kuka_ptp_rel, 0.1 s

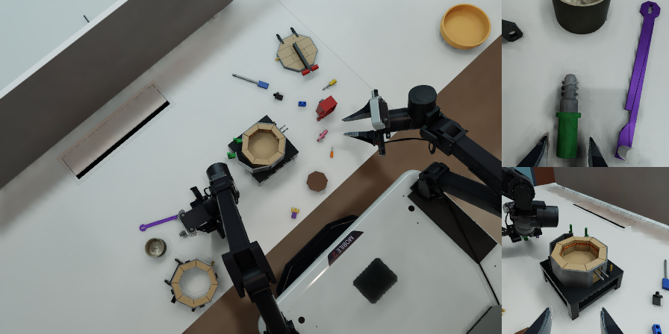R joints -4 49 33 -7 -51 -20, 279 -190 221, 63 73 -27, 76 -65 0, 38. L joints -22 125 90 -63 -45 -106, 395 275 22, 13 68 -72, 98 -18 0, 30. Camera 204 200 1200, 17 -13 -98, -69 -73 -2

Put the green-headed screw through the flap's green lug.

R: PTP_REL {A1 -0.07, A2 0.09, A3 -0.01, A4 -0.08, A5 -0.11, A6 0.10}
R: GRIP(37.9)
L: PTP_REL {A1 0.24, A2 0.10, A3 -0.32, A4 0.70, A5 -0.04, A6 0.33}
L: GRIP(30.8)
